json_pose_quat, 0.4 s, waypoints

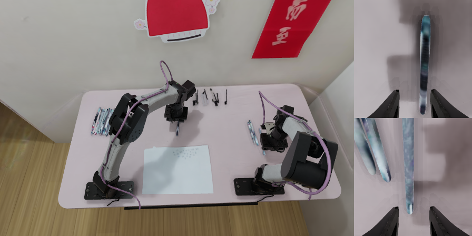R 166 -384 36, -3 -3 -100, -4 -100 3, 30. L 316 27 38, -2 2 -100, -15 -99 -2, 30. Camera -160 25 934, 48 0 -88, -2 -100 -1
{"right": {"position": [0.166, -0.384, 0.036], "rotation": [0.015, 1.000, -0.023, -0.014], "gripper": 0.030}, "left": {"position": [0.316, 0.027, 0.038], "rotation": [0.009, -0.997, 0.074, 0.010], "gripper": 0.030}}

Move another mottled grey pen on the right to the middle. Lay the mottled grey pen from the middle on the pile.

{"right": {"position": [0.168, -0.382, 0.007], "rotation": [0.012, 0.999, -0.027, -0.012]}, "left": {"position": [0.315, 0.015, 0.010], "rotation": [0.007, -0.997, 0.072, 0.007]}}
